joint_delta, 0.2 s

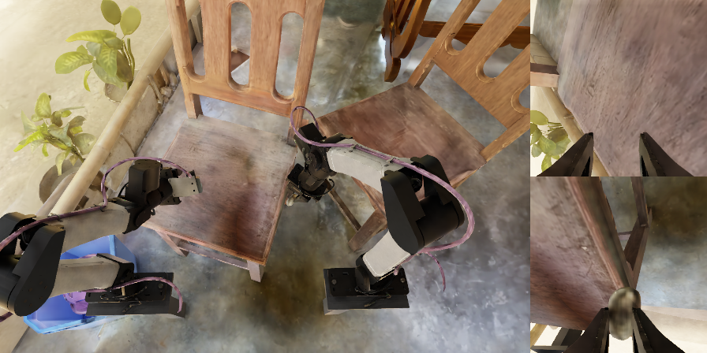R joints 27 92 54 -45 -20 60, 228 -130 570, -6 36 -93, -55 -79 -27, 14. L joints -21 74 18 17 1 67, 300 194 573, 72 -29 -63, -69 -16 -71, 30. Camera -134 -44 1367, 47 -1 -88, -2 -100 0

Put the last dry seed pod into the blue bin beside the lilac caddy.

R504551568485474568495 L432521493592492593501
